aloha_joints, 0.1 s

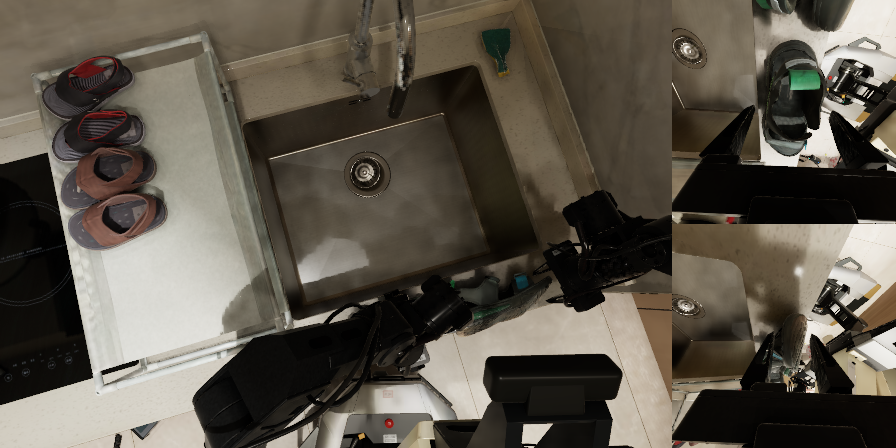R joints 22 99 -80 51 4 89, 293 -196 276, -21 19 -96, -91 -38 13, 44. L joints -59 102 -69 29 20 22, 230 55 278, 4 -20 -98, -95 -30 3, 94. Camera 295 194 1054, 14 -3 -99, -2 -100 3
[-1.030, 1.781, -1.201, 0.509, 0.345, 0.383, 0.99, 0.387, 1.728, -1.402, 0.890, 0.078, 1.550, 0.46]

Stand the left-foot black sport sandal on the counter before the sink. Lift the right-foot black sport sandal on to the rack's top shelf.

[-1.015, 1.794, -1.186, 0.485, 0.339, 0.399, 0.99, 0.397, 1.734, -1.386, 0.873, 0.071, 1.553, 0.46]
